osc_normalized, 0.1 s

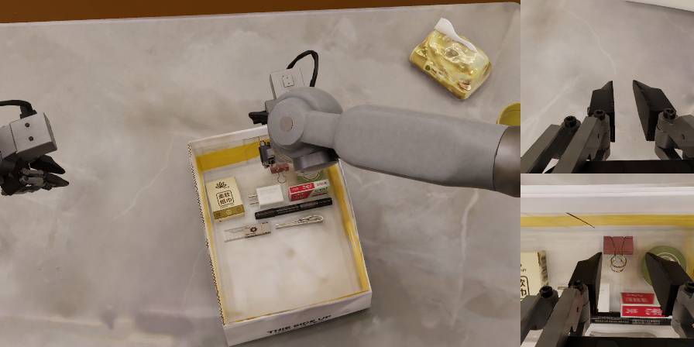R 572 2 59, 28 5 -96, 17 -99 0, 38. L 489 331 214, 15 -39 -91, -94 -33 -1, 20. Camera 106 65 1064, 40 -2 -92, -5 -100 0

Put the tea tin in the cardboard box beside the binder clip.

[-0.006, -0.039, 0.137, 0.006, -0.006, 0.058, 0.24, 0.000, 0.000, 0.000, 0.000, 0.000, 0.000, 0.61]
